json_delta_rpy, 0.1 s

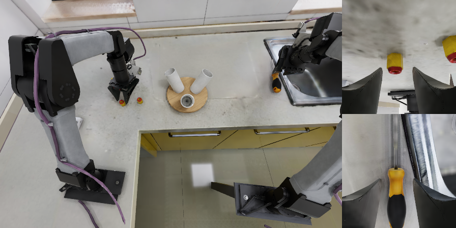R 524 -419 43, 54 -6 -84, -11 -99 0, 45. L 333 283 32, -23 6 -97, -26 -96 0, 44. Camera 47 9 555, 40 8 -91, 10 -99 -5

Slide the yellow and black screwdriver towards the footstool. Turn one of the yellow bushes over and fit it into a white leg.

{"right": {"position": {"x": 1.1, "y": 0.7, "z": -2.6}, "grip": 0.51}, "left": {"position": {"x": -0.6, "y": -0.3, "z": -2.2}}}
